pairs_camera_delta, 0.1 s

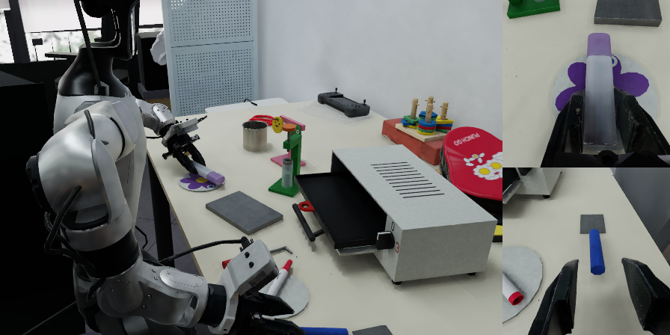R 53 202 611, 87 29 40, 27 40 -88, 39. L -129 1 1139, 62 74 -25, -67 34 -65, 25. Camera 510, 0 -91 -42

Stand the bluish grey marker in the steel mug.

R: position x=+0 y=+0 z=+0 grip=+1 | L: position x=+21 y=-39 z=+0 rotation rx=+8.4 ry=+3.6 rz=+1.7 grip=-6
